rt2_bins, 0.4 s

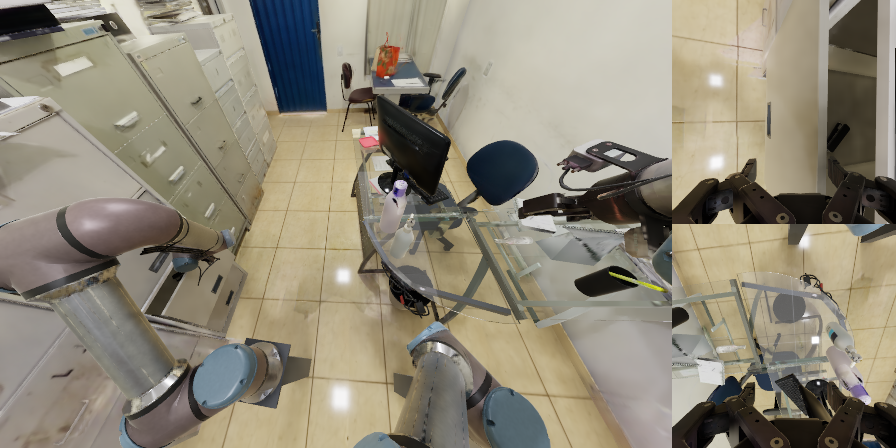R 370 -369 433, 48 -2 -88, 3 100 -1, 87. L 374 821 -96, -3 31 -95, -8 95 31, 87. Camera 57 26 771, 58 12 -80, 13 -99 -5

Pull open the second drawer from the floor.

0 128 128 128 128 128 128 0 128 122 125 128 128 128 0
